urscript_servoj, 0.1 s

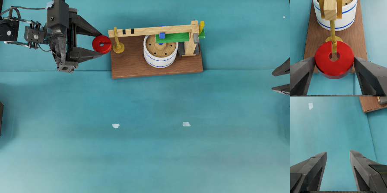R joints -26 -57 57 12 54 -20, 54 -271 209, 10 60 -79, 99 -17 0, 25. L joints 45 3 54 64 -39 -35, 186 122 99, 6 -86 -51, -100 -8 1, 48. Camera -157 4 837, 27 0 -96, 0 -100 0
servoj([-0.4460, -0.9901, 0.9902, 0.2156, 0.9506, -0.3440]) # right
rq_move(157) # right
servoj([0.7793, 0.0608, 0.9384, 1.1230, -0.6877, -0.6183]) # left
rq_move(68) # left

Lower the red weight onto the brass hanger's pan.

rq_move(154) # right
servoj([0.7704, 0.0684, 0.9178, 1.1288, -0.6816, -0.6221]) # left
rq_move(238) # left
